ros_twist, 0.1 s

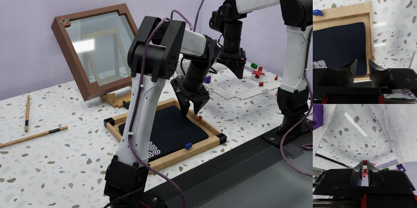R 270 -334 94, 0 1 -100, 73 -68 0, 14. L 220 -66 59, 42 -6 -90, -15 -99 -1, 39. Camera -515 570 654, 71 -49 -51, -57 -82 0

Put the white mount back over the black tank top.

right_twist: {linear: {x: 0.000, y: 0.000, z: 0.000}, angular: {x: 0.00, y: 0.00, z: 0.00}}
right_gripper: {position: 0.000}
left_twist: {linear: {x: 0.037, y: 0.132, z: 0.013}, angular: {x: 0.07, y: 0.09, z: 0.04}}
left_gripper: {position: 0.040}
